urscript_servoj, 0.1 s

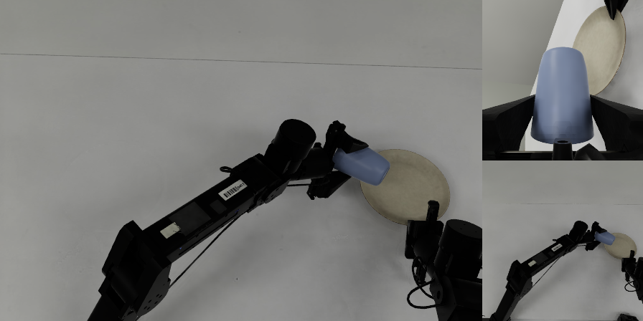R joints -12 61 35 -15 -8 82, 318 -333 53, 78 2 -63, 63 0 78, 5. L joints -43 133 115 -4 25 -99, 417 -214 135, 31 -89 -33, -39 20 -90, 67. Camera -34 6 883, 51 1 -86, 3 -100 1
servoj([-0.2035, 1.0590, 0.6144, -0.2564, -0.1427, 1.4364]) # right
rq_move(240) # right
servoj([-0.7464, 2.3270, 2.0071, -0.0615, 0.4297, -1.7195]) # left
rq_move(60) # left

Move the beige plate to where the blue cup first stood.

servoj([-0.2974, 1.1323, 0.6272, -0.2479, -0.1702, 1.3826]) # right
rq_move(255) # right
servoj([-0.7709, 2.4120, 2.0767, -0.0050, 0.4055, -1.8706]) # left
rq_move(177) # left
